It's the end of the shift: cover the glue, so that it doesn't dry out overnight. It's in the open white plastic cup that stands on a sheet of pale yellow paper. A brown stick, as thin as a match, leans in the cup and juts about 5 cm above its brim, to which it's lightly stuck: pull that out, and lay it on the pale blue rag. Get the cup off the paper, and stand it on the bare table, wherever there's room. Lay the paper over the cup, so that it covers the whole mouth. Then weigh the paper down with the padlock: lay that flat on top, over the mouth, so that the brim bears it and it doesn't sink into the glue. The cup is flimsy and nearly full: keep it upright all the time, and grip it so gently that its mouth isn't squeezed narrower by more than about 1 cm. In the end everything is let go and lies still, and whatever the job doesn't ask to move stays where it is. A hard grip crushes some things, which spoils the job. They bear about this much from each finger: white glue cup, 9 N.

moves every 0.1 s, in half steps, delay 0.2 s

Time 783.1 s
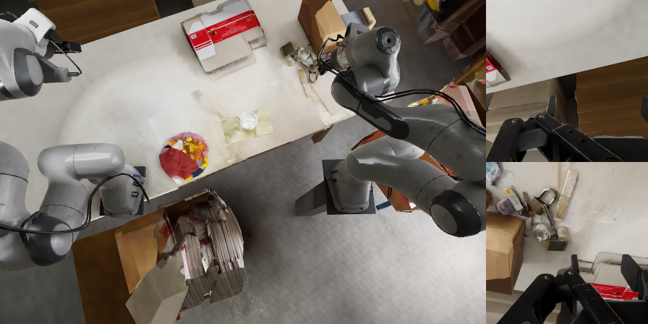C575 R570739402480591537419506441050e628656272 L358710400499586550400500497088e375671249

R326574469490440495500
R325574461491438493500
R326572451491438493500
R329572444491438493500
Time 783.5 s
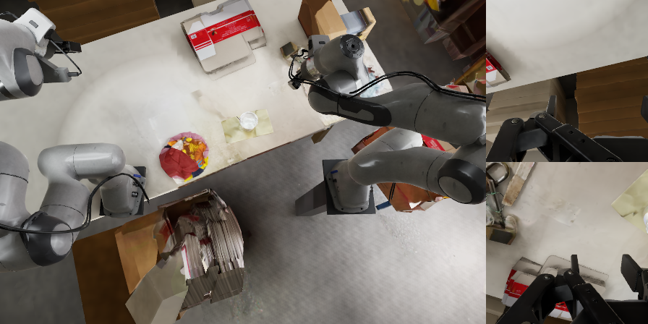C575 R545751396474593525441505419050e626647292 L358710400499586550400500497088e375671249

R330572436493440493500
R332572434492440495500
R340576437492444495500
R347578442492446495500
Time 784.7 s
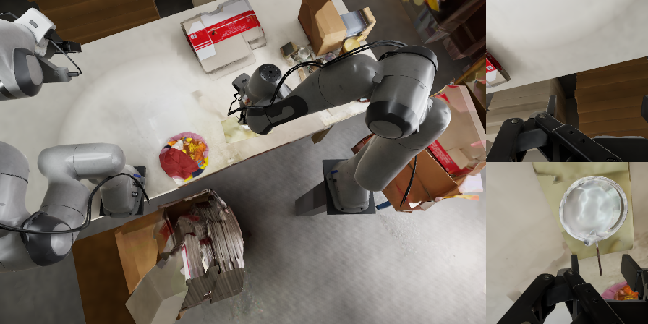C575 R497787374474597500498499400050e586648329 L358710400499586550400500497088e375671249

R481496504
R485492504
R487492505
R488492503
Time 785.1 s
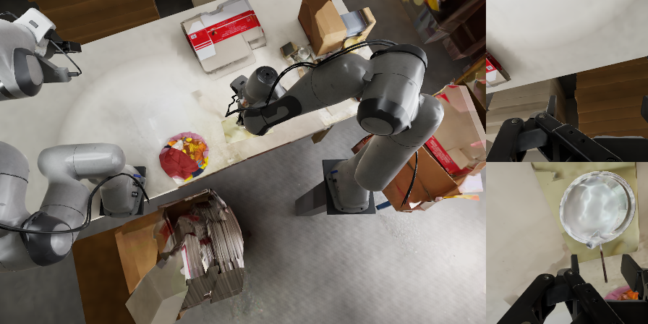C575 R495790374474597500498499400050e583650332 L358710400499586550400500497088e375671249

R490494503
R494496501
hold
hold
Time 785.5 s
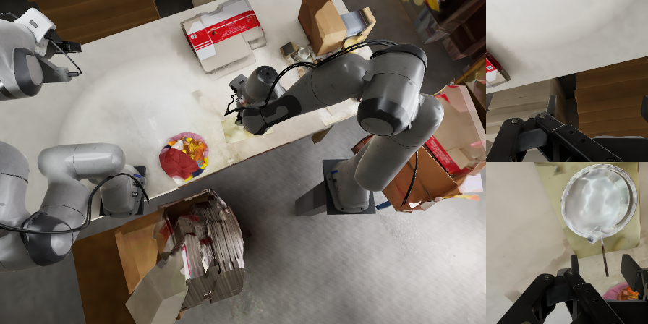C575 R494789375473596500498500400050e583650332 L358710400499586550400500497088e375671249

hold
hold
R503508494500500500460
R507516489500498500460
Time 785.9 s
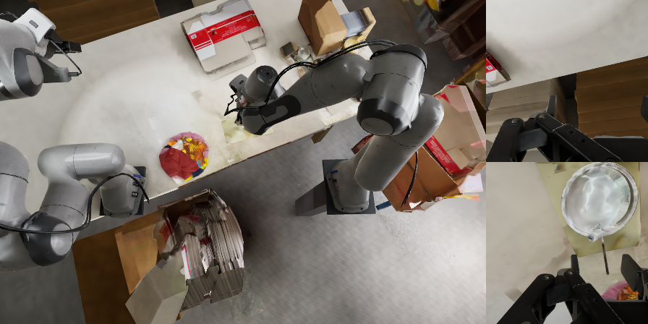C575 R494789375472596500498500400050e583650332 L358710400499586550400500497088e375671249

R507516491500498498460
R509512493500498498463
R508506497500500498473
R508502499500500500483
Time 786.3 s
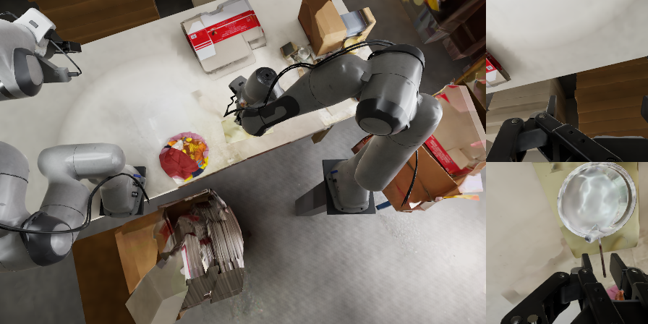C575 R493790374472596500499499400022e582650332 L358710400499586550400500497088e375671249

R506500499500500500494
R506500499
R506502499500500496500
R504502498501500492500
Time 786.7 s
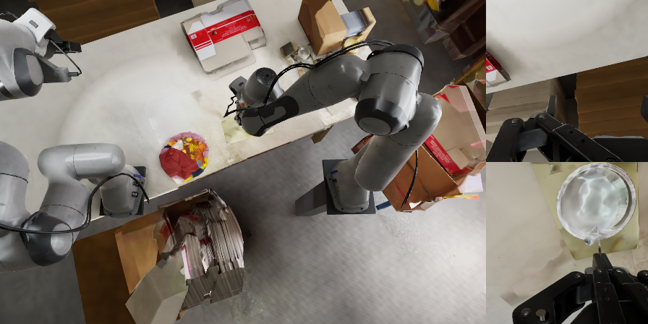C575 R494791374472596499499499400003e582650332 L358710400499586550400500497088e375671249

R504502498501500486497
R502504498500502480497
R500502498499502476497
R496502500497502474497
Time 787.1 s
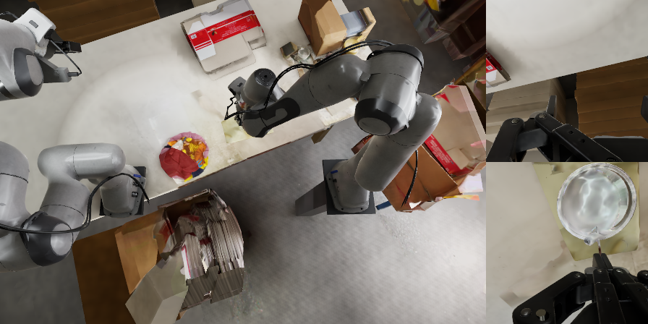C575 R494791374475597501500501400003e581650332 L358710400499586550400500497088e375671249

R494502503497502472497
R491500507499504472497
R489498509499504472497
R487494511501504474497
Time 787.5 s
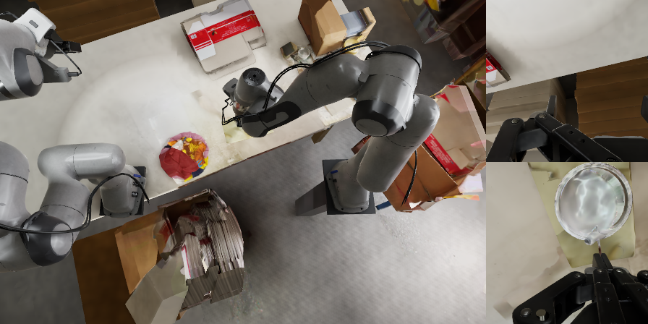C575 R494791372487599499501500400003e580651332 L358710400499586550400500497088e375671249

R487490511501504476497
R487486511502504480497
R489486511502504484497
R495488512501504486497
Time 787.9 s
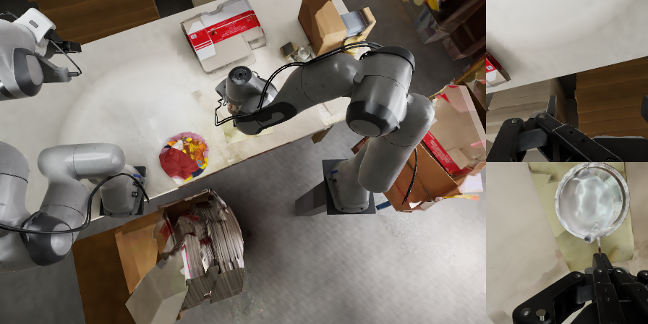C575 R492791372495600499501499400003e577652332 L358710400499586550400500497088e375671249

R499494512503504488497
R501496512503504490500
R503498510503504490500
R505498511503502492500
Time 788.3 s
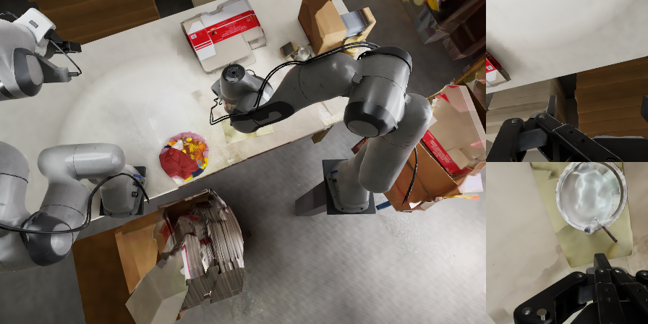C575 R491789372498600499500499400000e576653332 L358710400499586550400500497088e375671249

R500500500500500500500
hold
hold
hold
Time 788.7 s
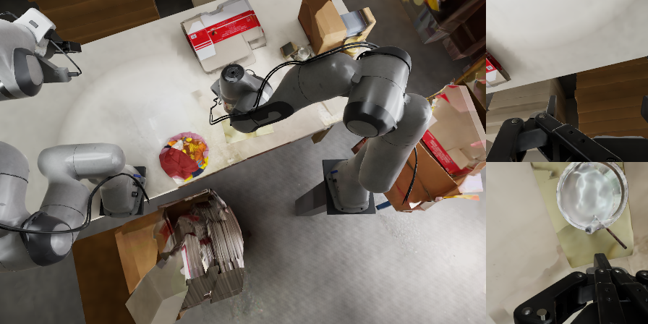C575 R491789372499600499500499400000e576653332 L358710400499586550400500497088e375671249

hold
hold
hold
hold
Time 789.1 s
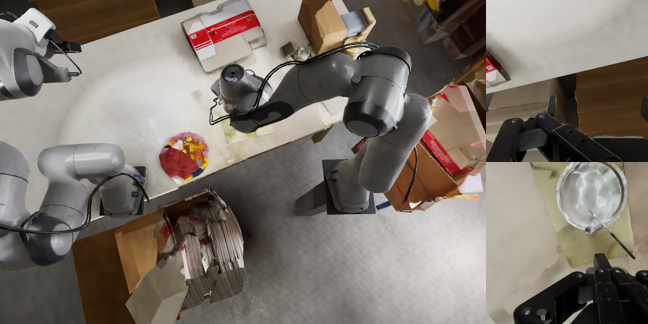C575 R490789372499600499501499400000e576653332 L358710400499586550400500497088e375671249

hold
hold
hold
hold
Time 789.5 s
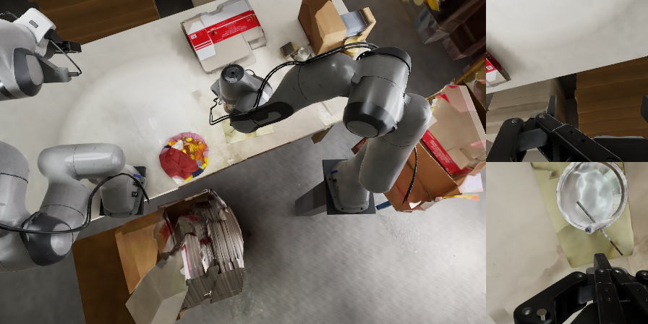C575 R491789372499600499500499400000e576653332 L358710400499586550400500497088e375671249

hold
hold
hold
R504502502500506500540
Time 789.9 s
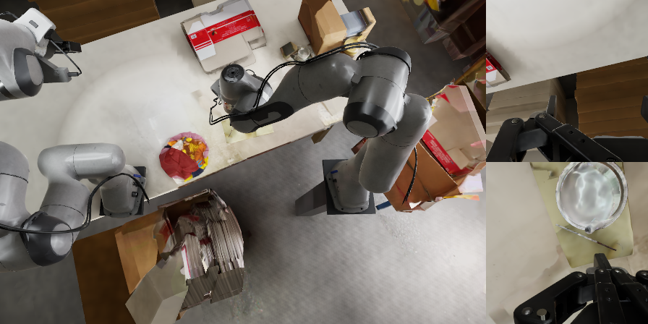C575 R490789372499600498500498400000e576653332 L358710400499586550400500497088e375671249

R509504507500514500540
R517506512500528498540
R523510514500540498540
R529512515502548498540
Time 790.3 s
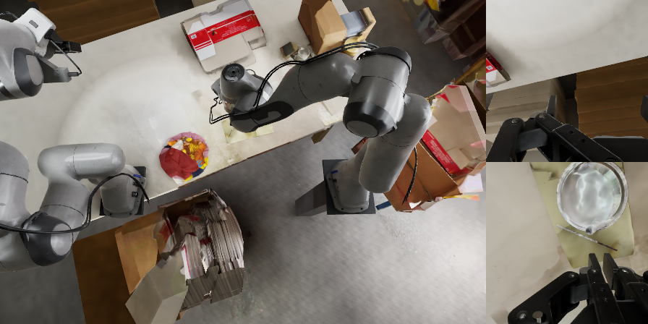C575 R491789373498600498497498400017e576653332 L358710400499586550400500497088e375671249

R531514515502552498540
R529512513502550498540
R527510513502546498536
R523508510502540498527
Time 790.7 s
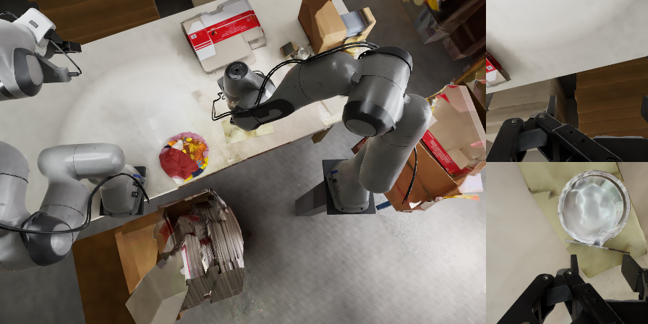C575 R495791376499600499476499403056e576653332 L358710400499586550400500497088e375671249

R519506508502536500517
R516504504502528500507
R514502501502522500500
R510500499500516500500
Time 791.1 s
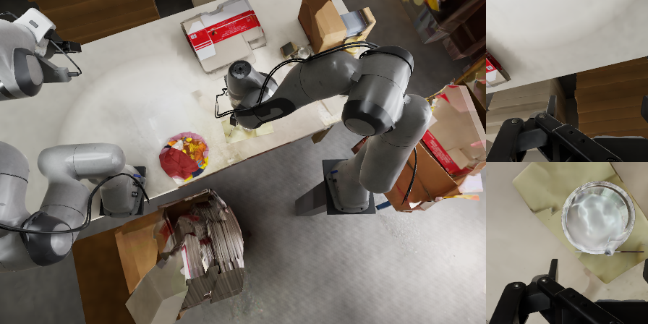C575 R498792378500600499458499409088e576653333 L358710400499586550400500497088e375671249

R506498497500510500500
R504498496500508500500
R505498494
R505498494
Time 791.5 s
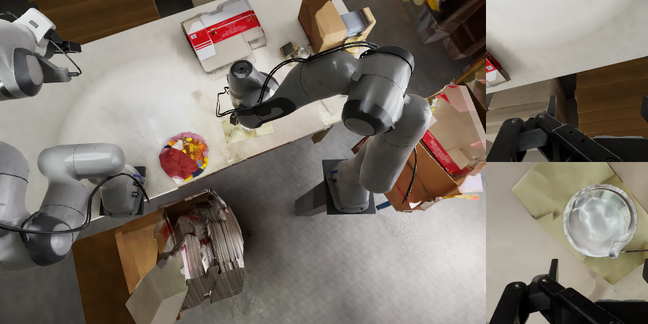C575 R499793379500600499453499412088e576653333 L358710400499586550400500497088e375671249

R504498496
R502496496
R502496498
R502494498
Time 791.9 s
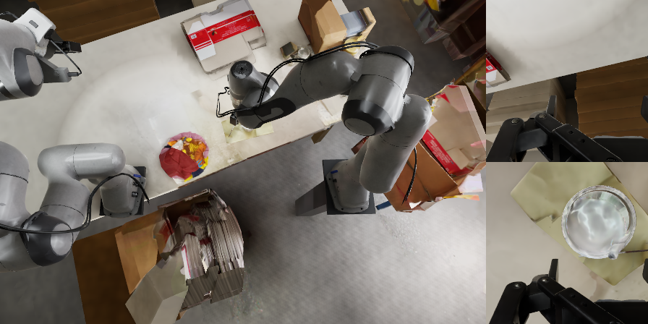C575 R499793379500600499451499413088e576653333 L358710400499586550400500497088e375671249

R502496498
R502496500
hold
hold
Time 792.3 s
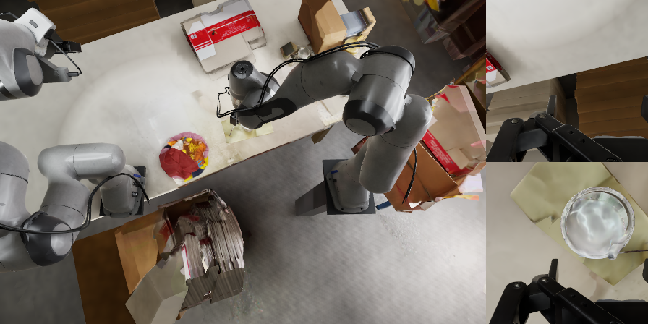C575 R499793378500600499450499413088e577652332 L358710400499586550400500497088e375671249

hold
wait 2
R502520500
R504538500
R506556499
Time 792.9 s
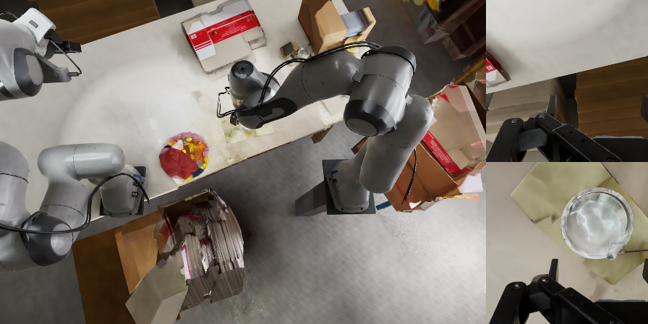C575 R499793378500600499450499413088e577652332 L358710400499586550400500497088e375671249

R506568499
R513564495
R517556492
R523540490
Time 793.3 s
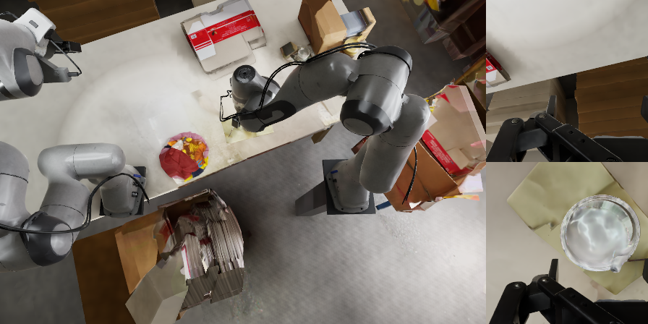C575 R501798377500600500451500413088e575653333 L358710400499586550400500497088e375671249

R525526489
R525516489
R525510489
R517506492
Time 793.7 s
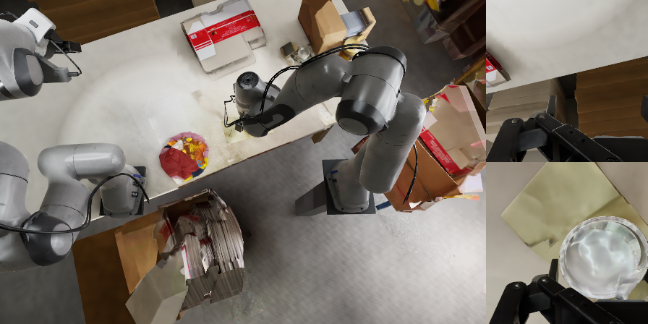C575 R505804375500600500451500413088e573655334 L358710400499586550400500497088e375671249

R511500495
R504496498
R502496500
R502496502
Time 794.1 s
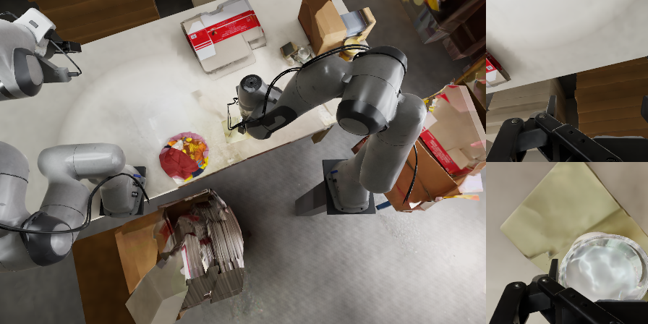C575 R507805374500600500451500413088e574654334 L358710400499586550400500497088e375671249

hold
hold
hold
hold
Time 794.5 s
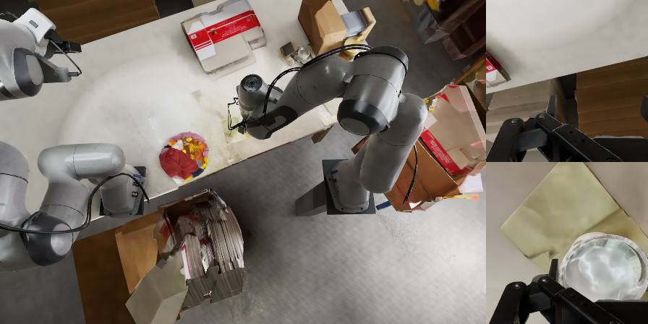C575 R507804374500600500451500413088e574654334 L358710400499586550400500497088e375671249

hold
hold
hold
R500500500500498500489
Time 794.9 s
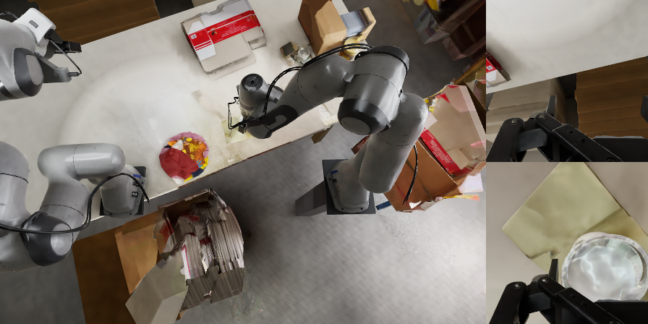C575 R507804374500600499450499413088e575654334 L358710400499586550400500497088e375671249

R500500500500498500489
R500500500500500500491
hold
hold
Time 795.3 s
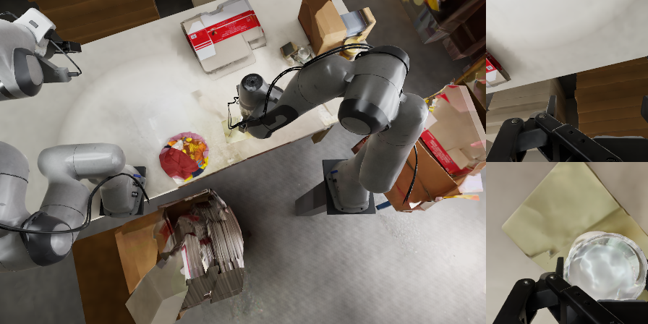C575 R507804374500600499450499413077e575654334 L358710400499586550400500497088e375671249

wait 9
R500484500
R500464500
R499444512
R497426524500502500500
R494432558500508500500
R489444589500512500500
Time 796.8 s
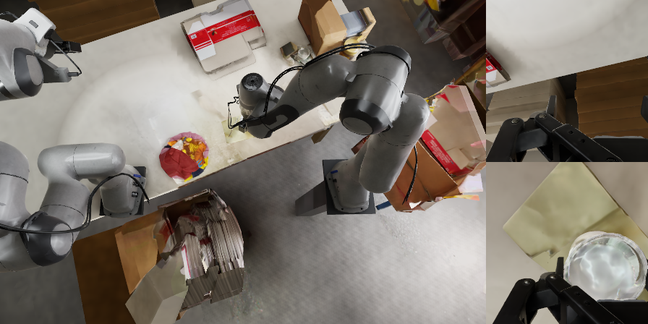C575 R507802374500600499450499413077e576653333 L358710400499586550400500497088e375671249

R486464613500514498500
R481480623500516498500
R475490626500516498500
R469500625498518498500
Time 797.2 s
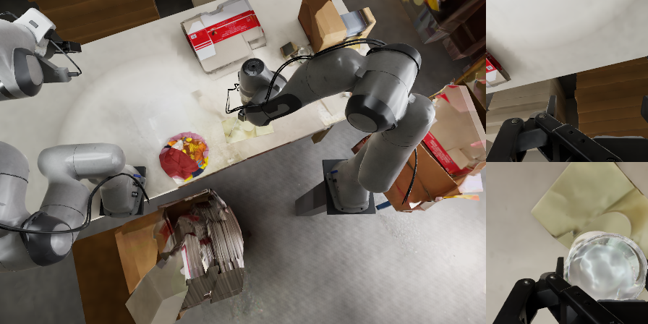C575 R507795385499600500445499416077e579652335 L358710400499586550400500497088e375671249

R467502623498518498500
R465504625498518498500
R465504623498516498500
R465506621498516500500
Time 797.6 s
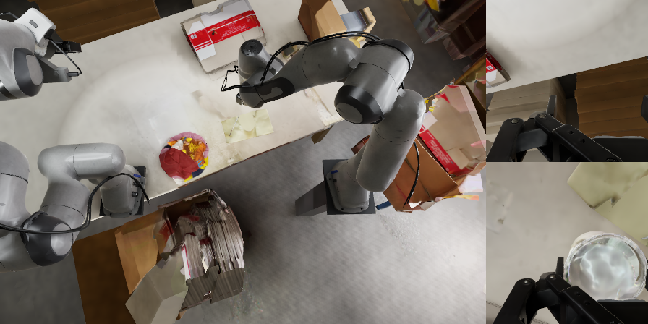C575 R506794403499600501438500422077e575656341 L358710400499586550400500497088e375671249

R468520595496512500500
R473534569496510500500
R475544542
R478546522
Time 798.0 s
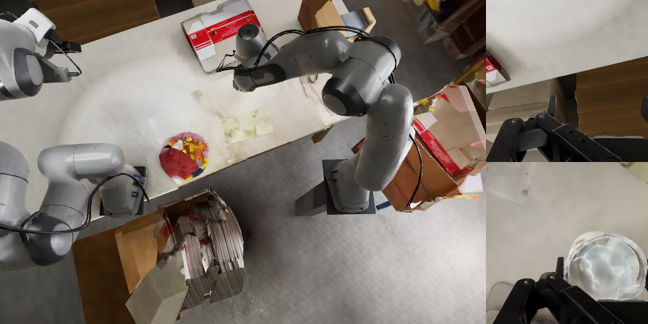C575 R504796418499600501432500427077e571662348 L358710400499586550400500497088e375671249

R479536512
R479524510
R477514512
R476510514
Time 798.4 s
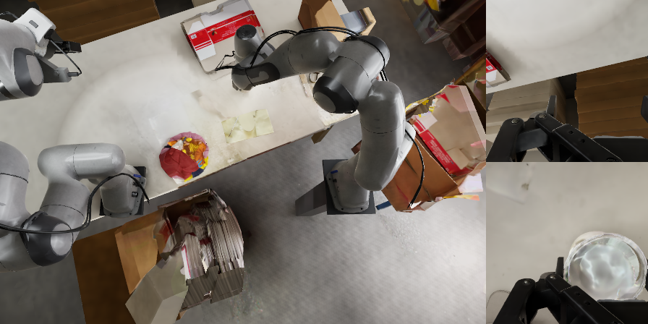C575 R504803420501600499430500428077e567666351 L358710400499586550400500497088e375671249

R476504514
R479502512
R479502512
R479502512
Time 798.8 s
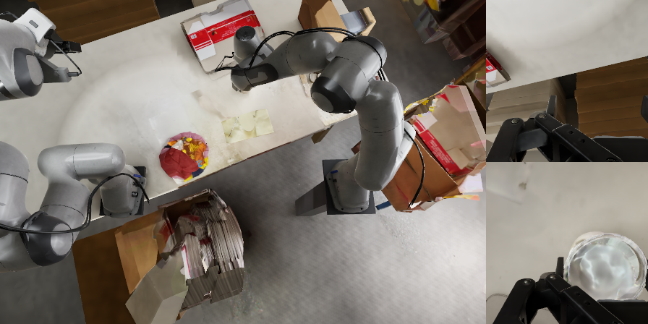C575 R504804420502600499430500428077e566668352 L358710400499586550400500497088e375671249

R479502512
R479502512
R483502510
R489500507
R496500504
hold
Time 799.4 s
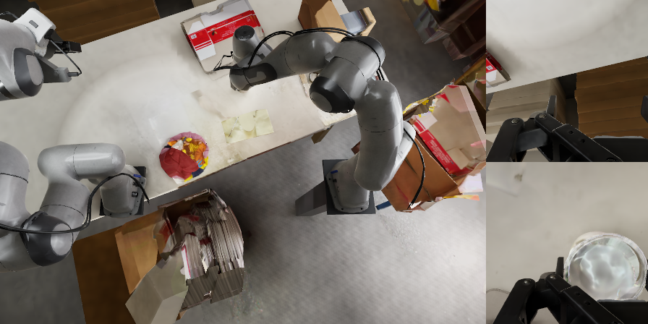C575 R501804422500600499430499428077e566668353 L358710400499586550400500497088e375671249

hold
hold
hold
R502500498500498500511
R502500498500498500511
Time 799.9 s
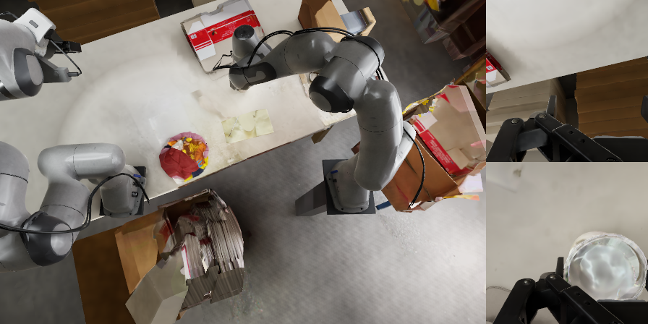C575 R501805422500600499430499428077e566669353 L358710400499586550400500497088e375671249

R502498498500500500509
R502498498
R502474498
R502450498
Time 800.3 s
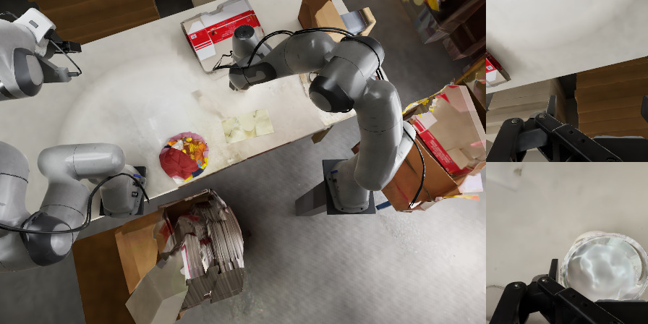C575 R501804422500600499431499428088e566668353 L358710400499586550400500497088e375671249

R501422490500506498500
R502402478500510498500
R501414450498528496500
R502438424498544496500
R501466398499558494500
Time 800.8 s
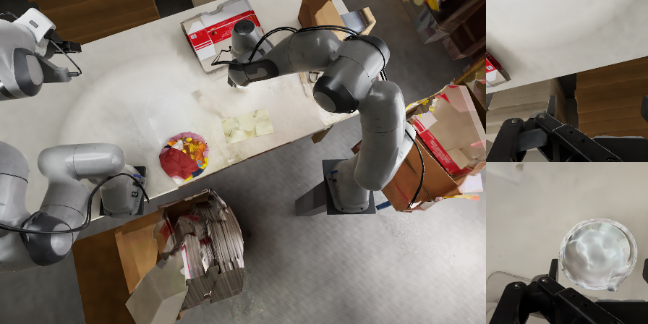C575 R499796423497600500429498430088e568666351 L358710400499586550400500497088e375671249

R503486382497568492500
R503492376499574492500
R503492378501576494500
R503490382500578496500
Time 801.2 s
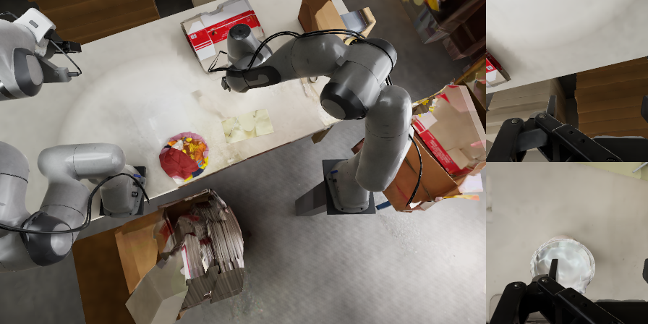C575 R494792408498600499410498456088e570660343 L358710400499586550400500497088e375671249

R502490386502580496500
R503488392502578498500
R501488396502574498500
R504490404502568498500
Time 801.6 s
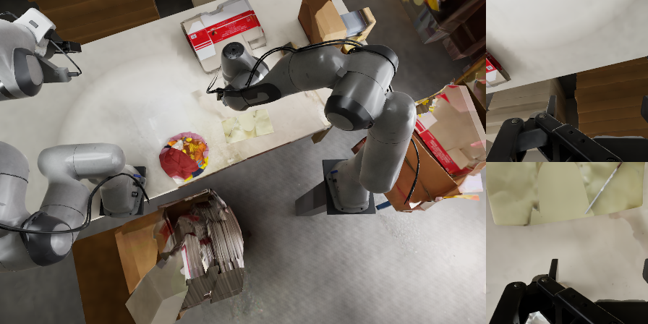C575 R491792393499600499401499487088e569658337 L358710400499586550400500497088e375671249

R503492412502564498500
R506502424502558498500
R507510432502552500500
R511528453502538500500
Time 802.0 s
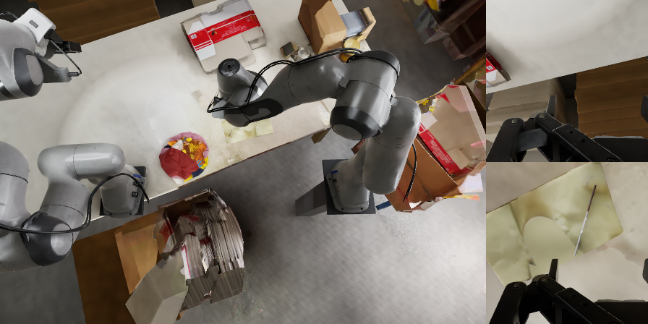C575 R489793379500600499402500520088e570656331 L358710400499586550400500497088e375671249

R514542467500528500500
R514544483500518498500
R511544493502512498500
R506532497502508498500
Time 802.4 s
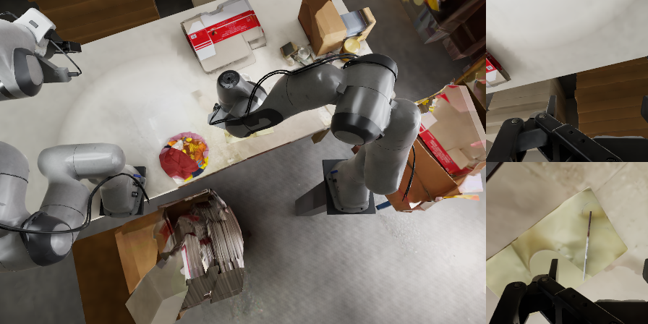C575 R489797371499600499407499537088e569656329 L358710400499586550400500497088e375671249

R505518494
R505508494
R503502492
R503500492
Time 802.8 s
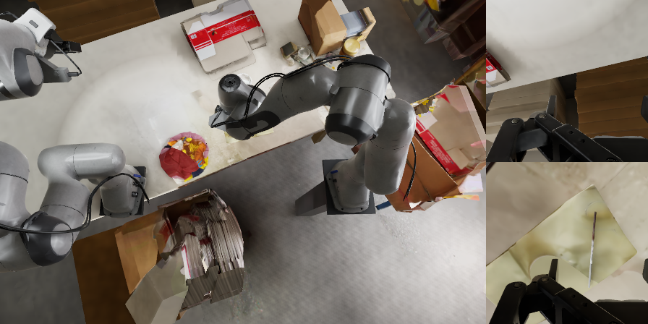C575 R489801372499600500408500538088e566658329 L358710400499586550400500497088e375671249

R503500492
R503500494
R504500496
R506500499
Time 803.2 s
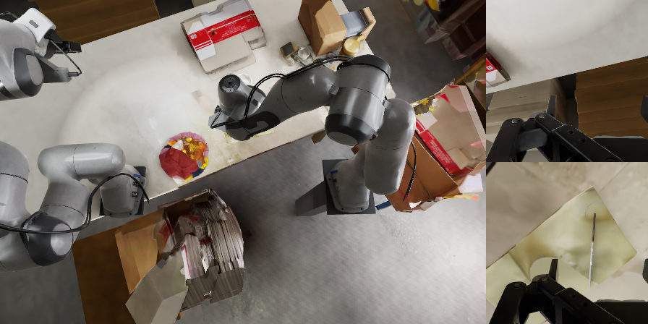C575 R489801371499600500408500540088e566658329 L358710400499586550400500497088e375671249

R506500503
R504500502
hold
hold
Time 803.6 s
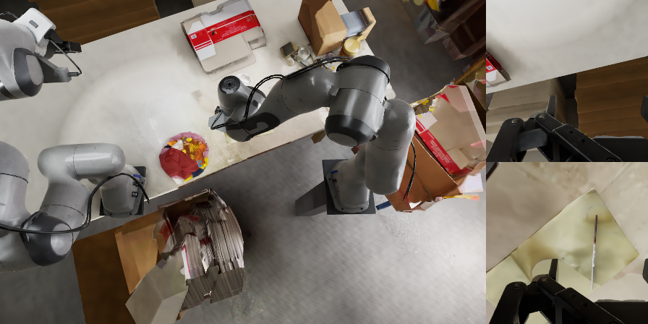C575 R489801371500600500409500541088e566658329 L358710400499586550400500497088e375671249

hold
hold
R500504500500498500460
R500510500500500500460
R500514500500500500460
